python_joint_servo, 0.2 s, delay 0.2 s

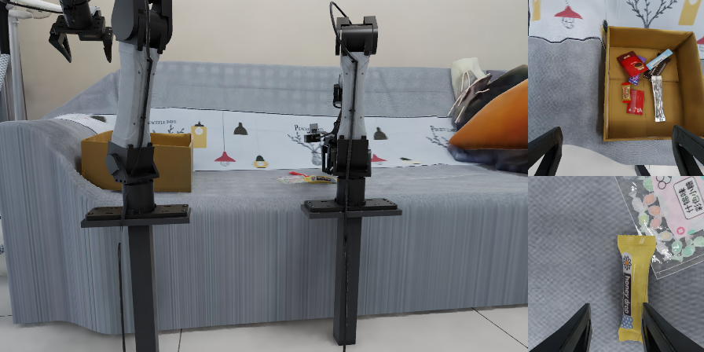R joints -19 101 65 -63 -19 -109, 266 -262 48, -6 36 -93, 100 -1 -6, 43. L joints 49 77 105 -88 28 38, 231 373 348, 64 2 -77, 5 -100 2, 90. Camera -790 80 226, 97 -14 -18, -14 -99 0
right.servo_j([-0.324, 1.767, 1.126, -1.107, -0.334, -1.908])
right.gripper.move(0.043)
left.servo_j([0.849, 1.338, 1.825, -1.536, 0.490, 0.665])
left.gripper.move(0.090)

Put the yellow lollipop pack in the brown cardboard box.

right.servo_j([-0.307, 1.795, 1.084, -0.966, -0.331, -1.877])
